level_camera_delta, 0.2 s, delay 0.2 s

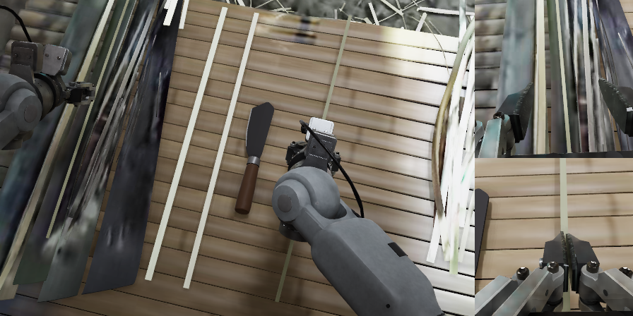R 148 1159 591, 18 74 64, 96 0 -27, 5. L -296 1097 680, 12 80 59, 98 0 -19, 59. Camera 1223, 0 90 44, 100 0 0

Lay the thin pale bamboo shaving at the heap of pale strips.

R563498496500497499495 L500500500500500500501
